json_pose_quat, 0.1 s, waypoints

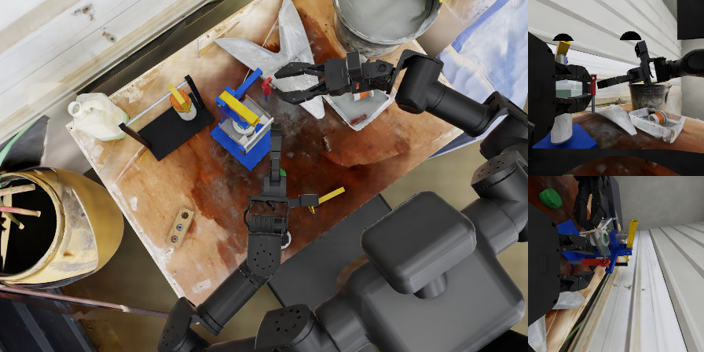R 504 -65 180, 51 83 -25, 85 -52 0, 46. L 415 9 168, 81 -59 -1, 0 0 -100, 33. Camera 226 175 1210, 10 -7 -99, -57 -82 0
{"right": {"position": [0.504, -0.065, 0.180], "rotation": [0.298, -0.690, -0.387, -0.533], "gripper": 0.046}, "left": {"position": [0.415, 0.009, 0.168], "rotation": [0.320, -0.322, 0.631, -0.629], "gripper": 0.033}}

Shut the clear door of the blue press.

{"right": {"rotation": [0.295, -0.694, -0.383, -0.534], "gripper": 0.045}, "left": {"position": [0.418, 0.010, 0.169], "rotation": [0.321, -0.321, 0.630, -0.630], "gripper": 0.034}}
